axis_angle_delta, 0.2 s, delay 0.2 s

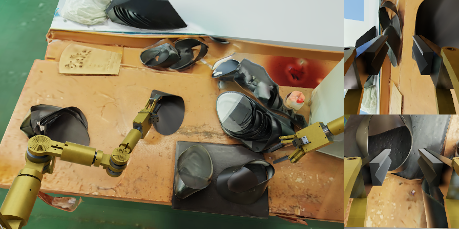R 450 -391 153, -17 53 -83, 95 32 1, 39. L 667 118 140, 88 -24 -42, -45 -6 -89, 35. Camera 58 15 1179, 47 3 -88, 10 -100 2

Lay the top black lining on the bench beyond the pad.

done
